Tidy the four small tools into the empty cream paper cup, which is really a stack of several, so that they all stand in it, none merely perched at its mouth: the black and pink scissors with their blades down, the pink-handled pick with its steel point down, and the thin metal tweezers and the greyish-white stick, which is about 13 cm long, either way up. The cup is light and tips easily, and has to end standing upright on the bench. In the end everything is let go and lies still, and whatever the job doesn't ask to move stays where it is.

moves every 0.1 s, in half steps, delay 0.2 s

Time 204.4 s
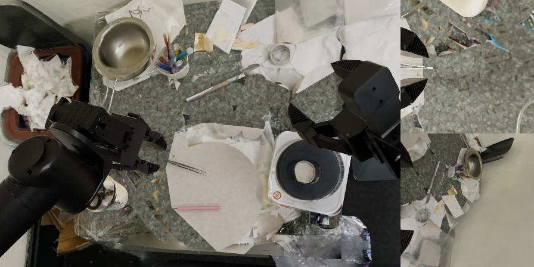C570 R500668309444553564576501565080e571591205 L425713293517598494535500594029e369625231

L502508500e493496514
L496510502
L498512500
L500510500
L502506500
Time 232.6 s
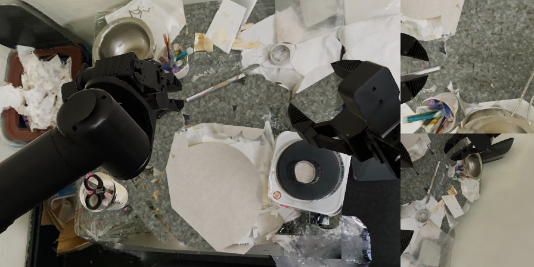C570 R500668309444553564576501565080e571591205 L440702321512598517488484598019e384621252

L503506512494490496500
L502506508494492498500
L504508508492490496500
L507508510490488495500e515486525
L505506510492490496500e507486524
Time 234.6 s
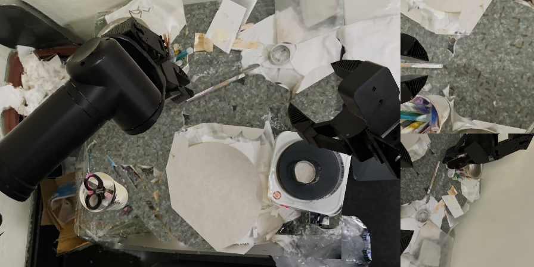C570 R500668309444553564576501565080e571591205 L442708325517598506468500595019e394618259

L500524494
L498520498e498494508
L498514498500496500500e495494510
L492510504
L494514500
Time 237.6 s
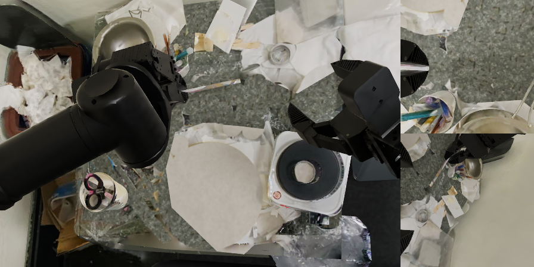C570 R500668309444553564576501565080e571591205 L439701323501598522493478597007e386617261

L489458485519528519493
L491456486519528519493
L485458485519528519493
L485456485519530519493e472488506
L483460481519530519493e472492502
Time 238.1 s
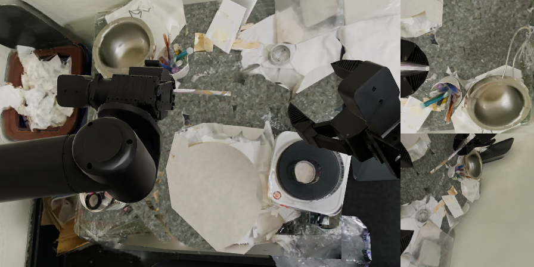C570 R500668309444553564576501565080e571591205 L437689320493591540522463590007e379613265

L483468475517528519493
L481466475517528519493
L481462479519528519493
L479464477519528521493e472492498
L479466477519528521493e463500482
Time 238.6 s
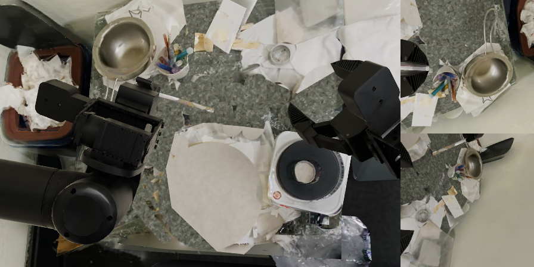C570 R500668309444553564576501565080e571591205 L432679315490582557550454574007e372609267

L472476472517526519493
L474474471517526519493
L474472471517526521493
L472474470515526519493
L472478468515524517493
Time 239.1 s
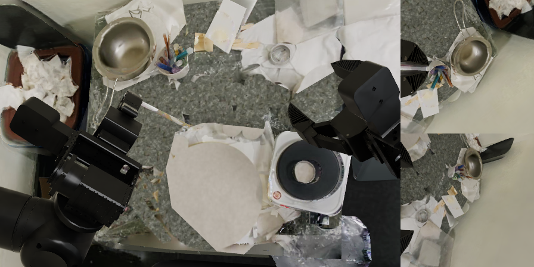C570 R500668309444553564576501565080e571591205 L427670309493567574575455548007e362607263

L474476469517526519493
L474478467517528519493e441486455
L472476468517528519493e435484444
L468480464517524519493
L470480468517524519493
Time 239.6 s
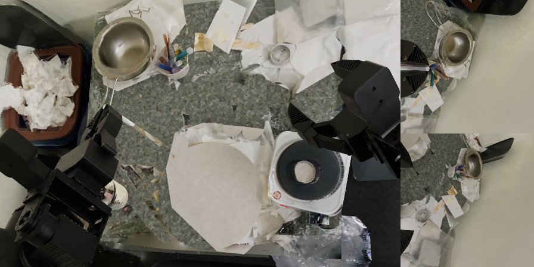C570 R500668309444553564576501565080e571591205 L420663301502554584591463521007e347604254

L470486466517526519493
L472484466517528519493e447468451
L470486466517526519493e449466445
L466486466517524519493
L481494479509514512493
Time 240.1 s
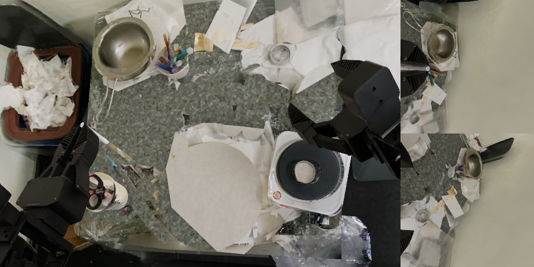C570 R500668309444553564576501565080e571591205 L414658293516540590597478492007e335597244

L481500481507512512493
L483494479513518511493
L477498477511516511493
L487498487504508508493
L491498488504506506493e489490483
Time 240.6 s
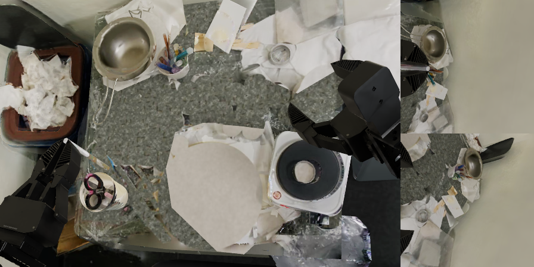C570 R500668309444553564576501565080e571591205 L409656288526532591597490476007e329590239

L493496488506508506493e489490481
L485500489506508508493
L487498491506508506493
L492500492504506504493
L493500490502506504493
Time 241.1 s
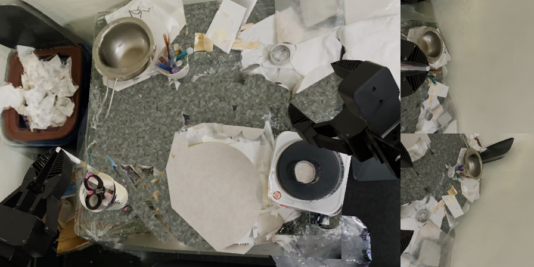C570 R500668309444553564576501565080e571591205 L407655285530529591595497469007e327587235

L493500490504506506493
L494500494502504504493
L496502498
hold
hold
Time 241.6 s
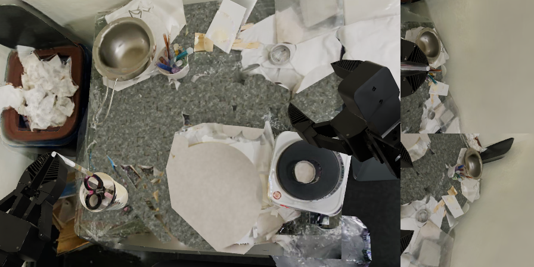C570 R500668309444553564576501565080e571591205 L405655284533528590594500466007e326586235

hold
L500504498
L500510498
L502524496
L502536494
L500546494
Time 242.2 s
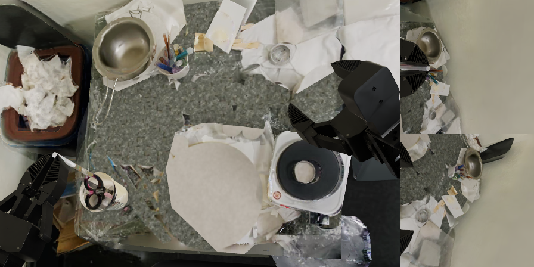C570 R500668309444553564576501565080e571591205 L405657283533528590594500465007e327588235

L500552494
L500556494
L500556494
L498532496
L498528496e511520485
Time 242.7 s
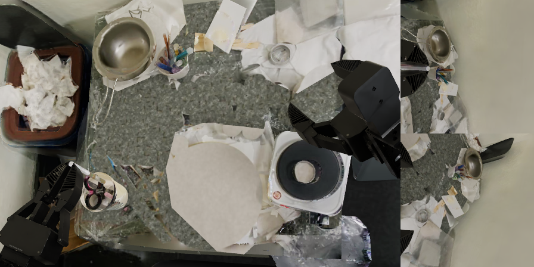C570 R500668309444553564576501565080e571591205 L406670282533528590594500465007e332596236

L500532498e515524485
L500534496
L500520498
L500516498
L502516498
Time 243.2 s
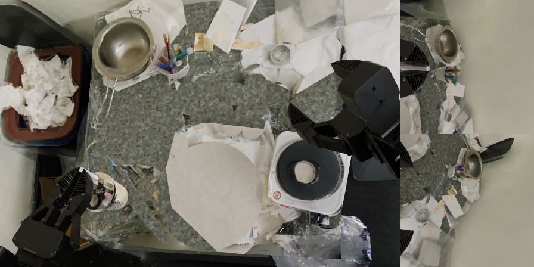C570 R500668309444553564576501565080e571591205 L405677281533528590594500465007e336602234

L502516498
L500514498
L500512498
L502512498
L502514500
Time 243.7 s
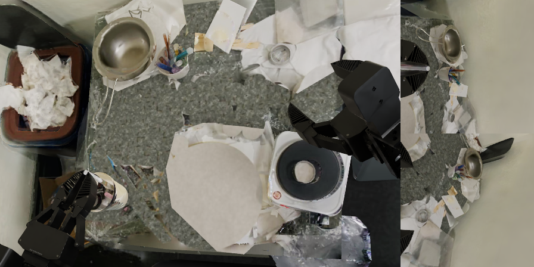C570 R500668309444553564576501565080e571591205 L405680280533528590594500465007e338604234

L500508500500500500514
L500502500500500500513
L500500500500500500511
L500500500500500500505
hold
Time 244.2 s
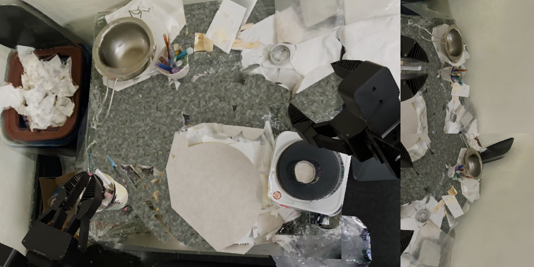C570 R500668309444553564576501565080e571591205 L405682280533528590594500465018e339605233

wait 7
L500494500
L500490498
L494478498
L488468497
L470458498500500500511
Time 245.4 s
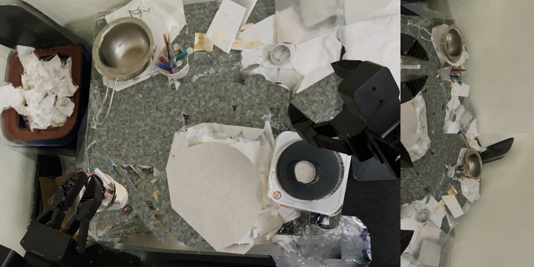C570 R500668309444553564576501565080e571591205 L405680280533528590594500465019e337603233

L456452497500500500511
L438450502500500500524
L430450504500500498519
L442464505500500500527
L464480502500500500519
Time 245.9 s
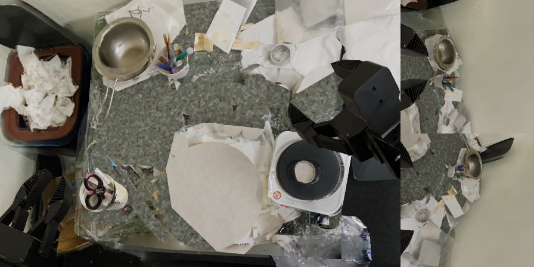C570 R500668309444553564576501565080e571591205 L392668280533528590594500465041e329592232

L478486501500500498512
L482490501
L484492501
L488494501
L490494501
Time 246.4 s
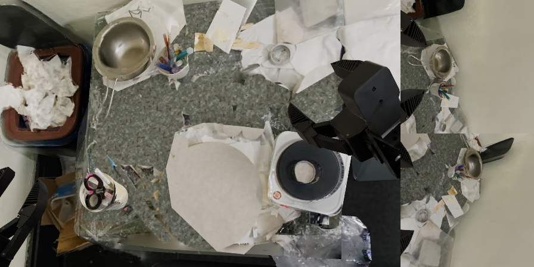C570 R500668309444553564576501565080e571591205 L385664280534528590594500465059e325585230

L488492501
L488492499
L492496498
hold
hold
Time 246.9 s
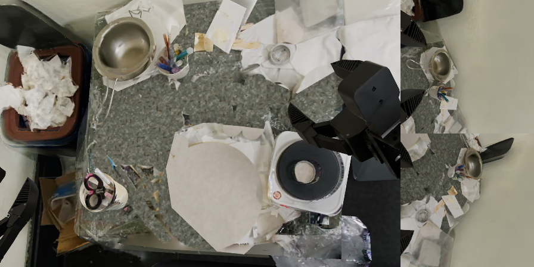C570 R500668309444553564576501565080e571591205 L383663280533528590594500465059e324583230

hold
hold
hold
hold
hold
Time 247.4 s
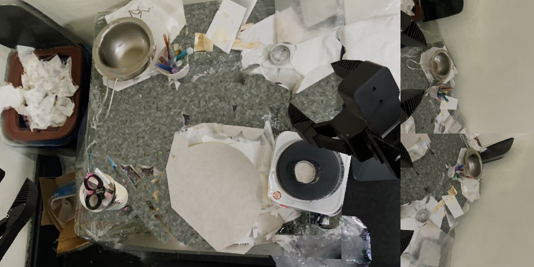C570 R500668309444553564576501565080e571591205 L383663280534528590594500465059e324583230

hold
hold
hold
hold
hold
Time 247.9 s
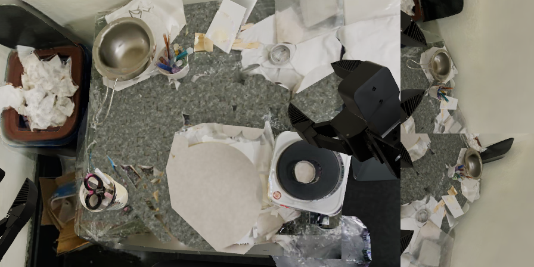C570 R500668309444553564576501565080e571591205 L383663280534528590594500465059e324583230

hold
hold
hold
hold
hold
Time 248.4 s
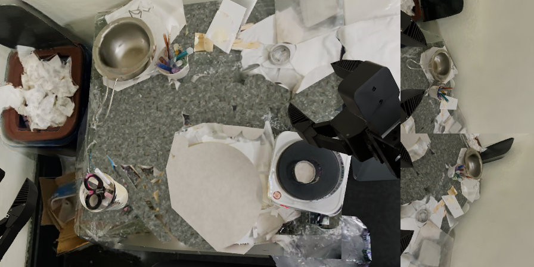C570 R500668309444553564576501565080e571591205 L383663280534528590594500465059e324583230

done
